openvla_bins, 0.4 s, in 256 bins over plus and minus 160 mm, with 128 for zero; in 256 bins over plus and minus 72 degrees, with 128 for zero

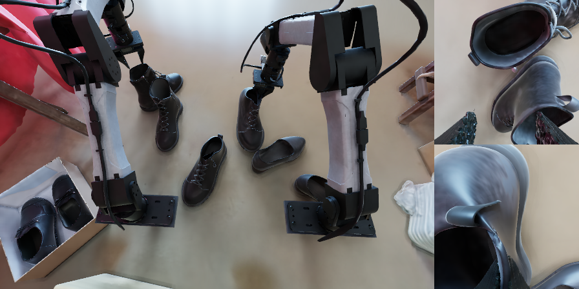R 164 -184 734, -13 52 84, 99 14 7, 5. L -292 -287 680, -2 45 89, 91 -36 20, 47. Camera 705, -4 -46 -89

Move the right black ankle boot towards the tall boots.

128 129 128 128 128 128 0 114 121 130 136 111 95 141
